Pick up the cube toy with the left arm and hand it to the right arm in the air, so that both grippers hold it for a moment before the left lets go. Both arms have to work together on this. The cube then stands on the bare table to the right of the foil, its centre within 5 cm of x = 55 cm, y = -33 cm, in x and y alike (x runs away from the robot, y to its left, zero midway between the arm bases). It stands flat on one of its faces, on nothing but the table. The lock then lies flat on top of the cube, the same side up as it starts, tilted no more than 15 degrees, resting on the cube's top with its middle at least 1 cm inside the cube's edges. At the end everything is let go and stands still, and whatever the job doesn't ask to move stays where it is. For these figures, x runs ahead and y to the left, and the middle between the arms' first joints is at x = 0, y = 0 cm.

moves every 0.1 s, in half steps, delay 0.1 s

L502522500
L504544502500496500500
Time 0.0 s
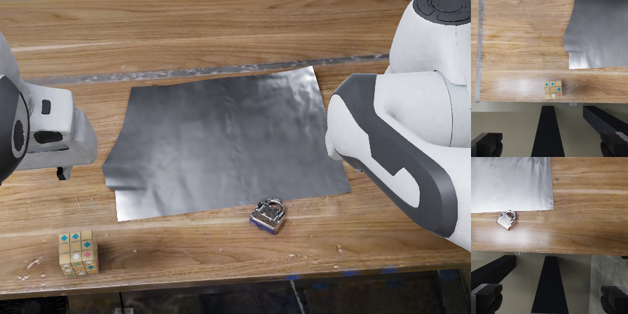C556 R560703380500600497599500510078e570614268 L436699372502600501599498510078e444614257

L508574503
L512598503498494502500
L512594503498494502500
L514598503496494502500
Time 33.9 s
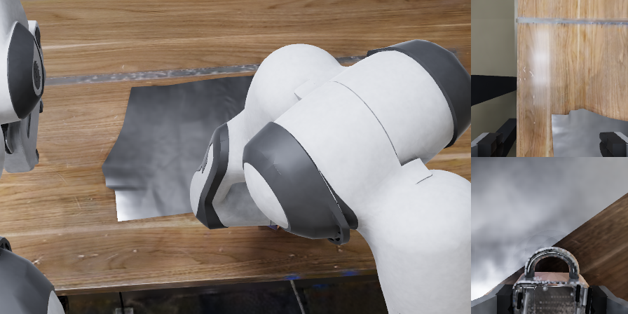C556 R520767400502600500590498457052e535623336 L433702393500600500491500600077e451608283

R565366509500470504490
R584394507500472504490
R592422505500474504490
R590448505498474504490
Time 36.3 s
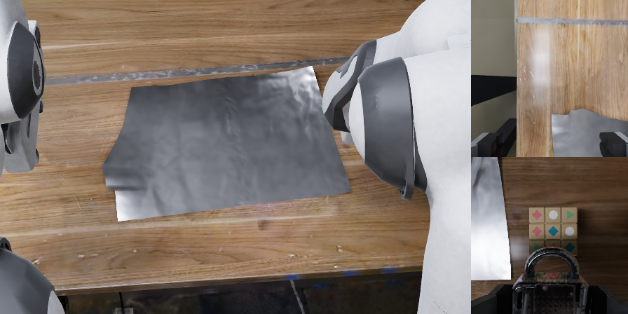C556 R575750420501600500600499508052e557618339 L433702394500600500491500600077e451608283

R502498504
R496498502
R494498501
R494498501
R496498502
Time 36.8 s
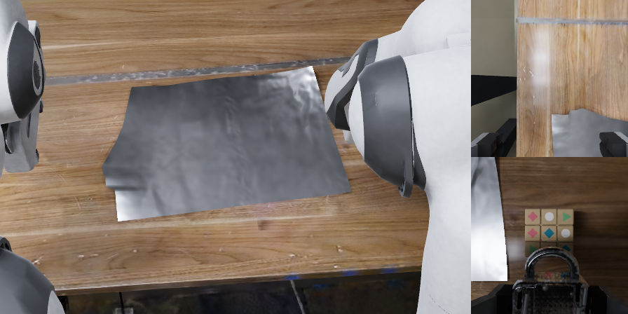C556 R575750421501600500600499509052e557618340 L433702394500600500491500600077e451608283

R498498502
R498498500
hold
hold
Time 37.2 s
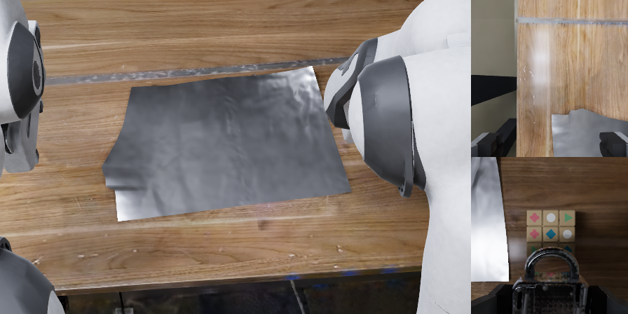C556 R575750421500600500600500509052e557618340 L433702394500600500491500600077e451608283

hold
R498502522
R495504544
R498504542
R499514546
R499522544
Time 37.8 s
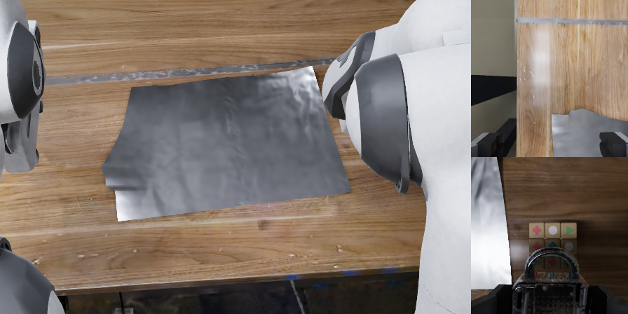C556 R574750426500600501600500508052e556620342 L433702394500600500491500600077e451608283

R500524540
R501528532
R502528524
R502526516
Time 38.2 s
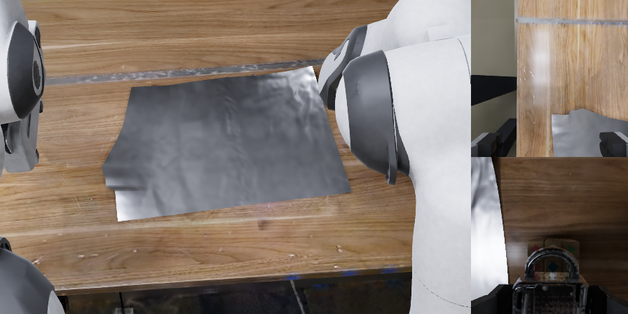C556 R573753430500600500600500508052e555623346 L433702394500600500491500600077e451608283

R505524513
R505516511
R505516509
R503516508
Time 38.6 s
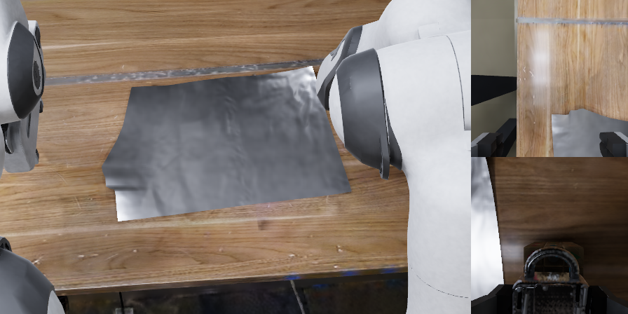C556 R573756431500600499600501508052e554625349 L433702394500600500491500600077e451608283

R503516506
R503512508
R505508509
R505504509
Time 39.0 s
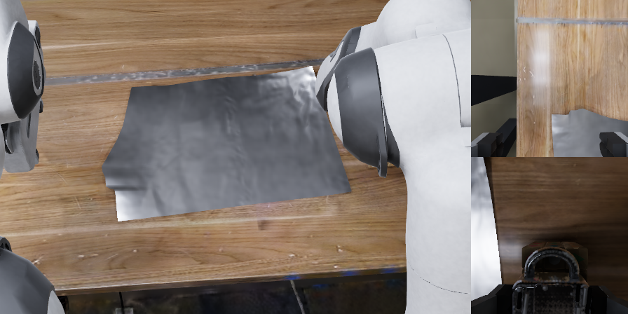C556 R573758431499600498600501508052e554626350 L433702394500600500491500600077e451608283

R505502509
R505502509
R505502509
R503502506
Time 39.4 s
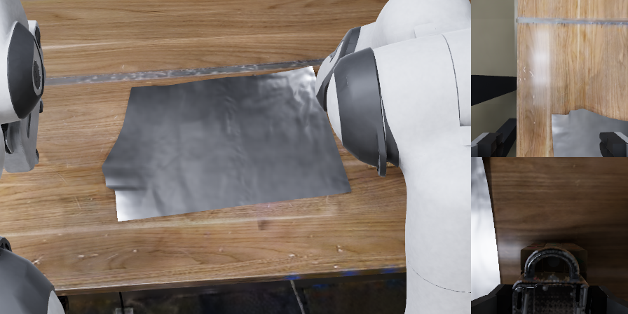C556 R573758431500600499600501508052e554626351 L433702394500600500491500600077e451608283

R502502502
hold
hold
hold
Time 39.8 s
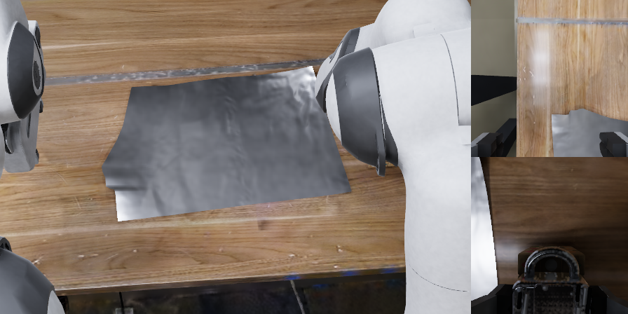C556 R574758432500600500600500509052e553627351 L433702394500600500491500600077e451608283

R500504498
R500506498
R500510498
R500512498
R500516498
R500500500
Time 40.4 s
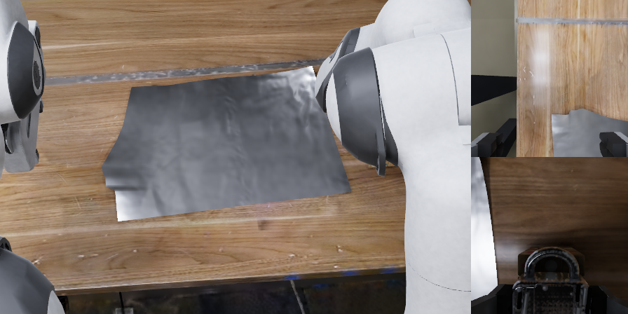C556 R574758432500600501600500508052e554627351 L433702394500600500491500600077e451608283

hold
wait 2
R500500500500500500527
R500500500500500500527
R500500500500500500526
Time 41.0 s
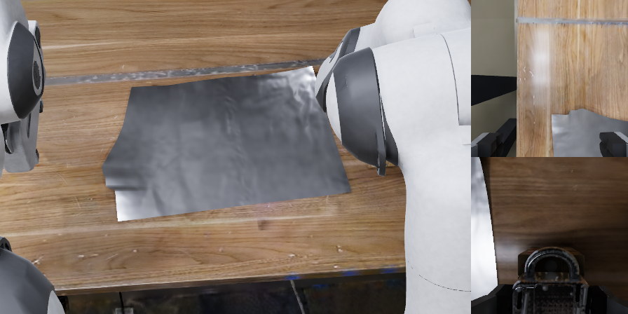C556 R574758432500600501600500508071e554627351 L433702394500600500491500600077e451608283

R500500500500500500506
hold
hold
hold
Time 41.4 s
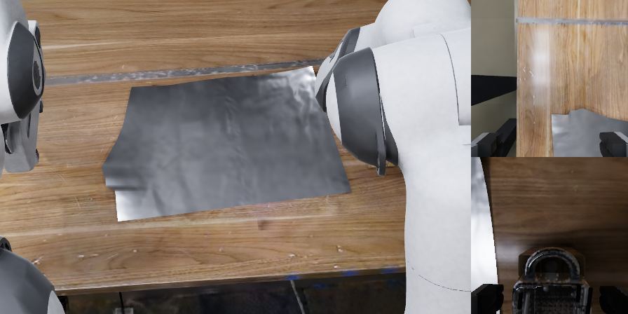C556 R574758432500600501600500508076e554626351 L433702394500600500491500600077e451608283

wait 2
R500476498
R500452498
R499416492
R496386483
R489366467
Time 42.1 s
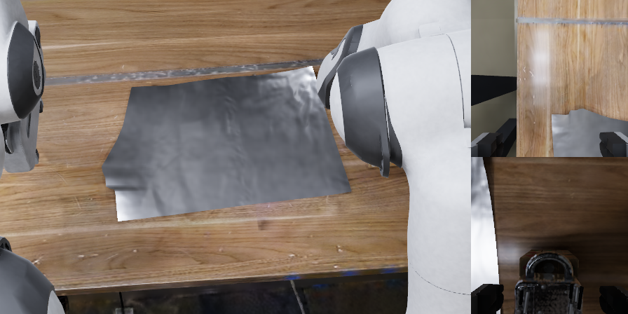C556 R575752434501600502600499510076e555623347 L433702394500600500491500600077e451608283

R483360452
R480374440
R479390431496504504500
R482430438496502504500
